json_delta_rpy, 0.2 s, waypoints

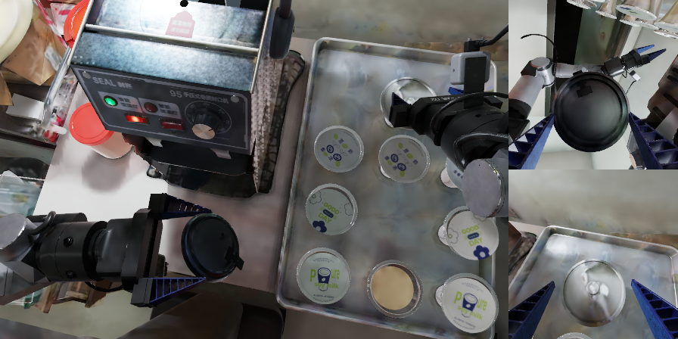R 517 -398 143, 76 21 -62, 26 -97 0, 102. L 183 -77 227, 21 -97 8, 94 18 -28, 96. Camera 186 -174 710, 24 9 -97, 18 -98 -5

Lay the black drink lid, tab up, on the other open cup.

{"right": {"position": {"x": -3.9, "y": 4.6, "z": 0.0}, "rotation": {"roll": 0.8, "pitch": 0.7, "yaw": 0.1}, "grip": 1.00}, "left": {"position": {"x": 0.2, "y": -0.2, "z": 0.1}, "rotation": {"roll": -0.1, "pitch": 0.0, "yaw": 0.1}, "grip": 0.86}}
